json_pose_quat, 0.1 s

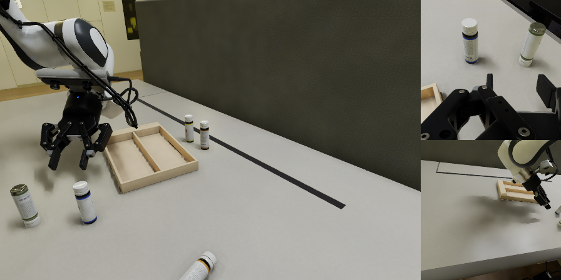R 446 9 65, -52 -68 -52, -81 59 4, 55. Camera 385 -513 334, 57 69 -44, 77 -64 -1
{"arm": {"position": [0.446, 0.009, 0.065], "rotation": [0.442, 0.405, -0.773, 0.206], "gripper": 0.055}}

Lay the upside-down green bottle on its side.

{"arm": {"position": [0.419, 0.000, 0.074], "rotation": [0.442, 0.362, -0.796, 0.199], "gripper": 0.056}}
